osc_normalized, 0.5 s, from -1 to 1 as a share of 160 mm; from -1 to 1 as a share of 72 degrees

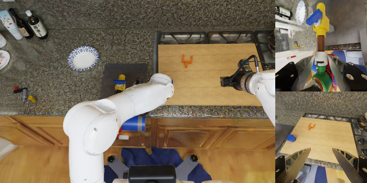R 476 -347 243, 61 8 -79, 13 -99 0, 63. L 428 152 132, 24 59 -77, -20 -75 -64, 41. Camera -12 0 1031, 49 6 -87, 0 -100 -7

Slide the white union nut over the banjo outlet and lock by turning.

[0.000, 0.000, 0.000, 0.000, 0.000, 0.000, -0.48, -0.051, 0.006, 0.011, 0.000, 0.000, 0.000, 1.00]
